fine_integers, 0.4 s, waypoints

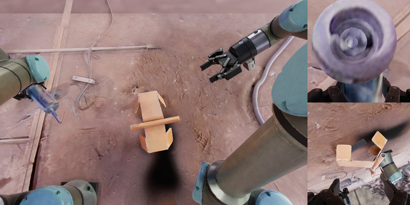R 444 -178 199, -38 81 -44, -90 -20 40, 80. L 417 522 84, -1 0 -100, 76 -65 -1, 66. Camera 76 8 766, 40 1 -92, 1 -100 -1
44404,-17772,19850,-16851,17192,14100,7977,41707,52175,8436,-28481,-13096,126,6564

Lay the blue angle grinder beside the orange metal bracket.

44398,-17775,19821,-16851,17202,14110,7990,41813,38900,19335,-30714,-6497,18,5021
